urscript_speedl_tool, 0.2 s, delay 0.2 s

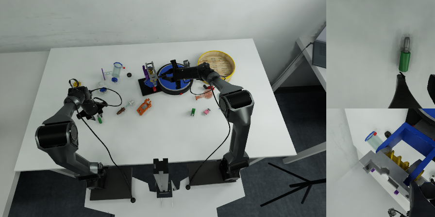R -6 783 598, -82 50 28, 20 71 -67, 16. L -347 861 406, 1 100 0, 87 -1 49, 29. Camera 924, -1 89 46, 100 1 0

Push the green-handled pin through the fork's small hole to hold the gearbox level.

speedl(in_tool([0.000, 0.000, 0.000, 0.00, 0.00, 0.00]), a=5) # right
rq_move(254) # right
speedl(in_tool([-0.010, 0.000, 0.075, 0.01, 0.03, 0.05]), a=5) # left
rq_move(178) # left
